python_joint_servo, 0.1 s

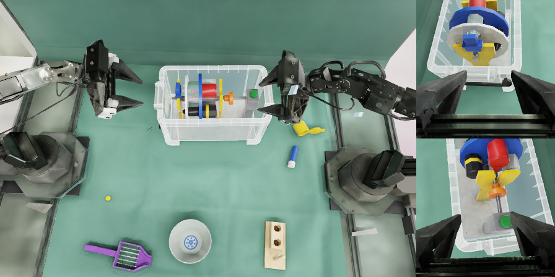R joints -29 -28 38 21 35 -45, 142 -138 236, 18 71 -68, 98 -4 22, 61. L joints 37 -38 49 -41 32 59, 130 176 252, 19 -81 -55, -98 -14 -12, 53. Camera -281 -12 924, 40 1 -92, 5 -100 1
right.servo_j([-0.512, -0.486, 0.660, 0.369, 0.612, -0.789])
right.gripper.move(0.061)
left.servo_j([0.641, -0.660, 0.850, -0.707, 0.562, 1.027])
left.gripper.move(0.053)

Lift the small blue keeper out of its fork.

right.servo_j([-0.692, -0.221, 0.377, 0.498, 0.930, -0.953])
right.gripper.move(0.057)
left.servo_j([0.882, -0.472, 0.721, -0.940, 0.810, 1.336])
left.gripper.move(0.048)
